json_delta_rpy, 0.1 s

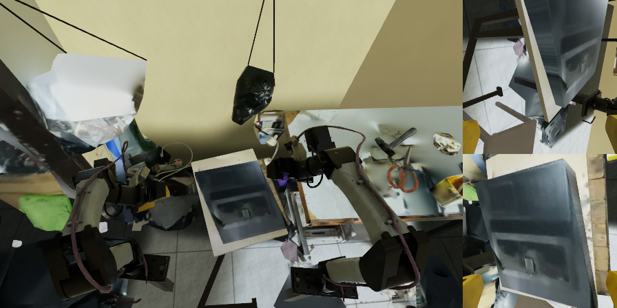R 283 -143 190, 21 54 -82, 25 -84 -48, 94. L 187 251 131, 23 -72 -65, 9 -65 75, 94. Camera -130 4 916, 55 2 -83, 8 -100 2

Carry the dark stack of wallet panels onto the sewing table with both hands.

{"right": {"position": {"x": -2.7, "y": 8.5, "z": -9.0}, "rotation": {"roll": -0.1, "pitch": 0.1, "yaw": 0.1}, "grip": 1.00}, "left": {"position": {"x": -2.4, "y": -4.7, "z": -11.0}, "rotation": {"roll": -2.2, "pitch": 0.7, "yaw": -0.3}}}
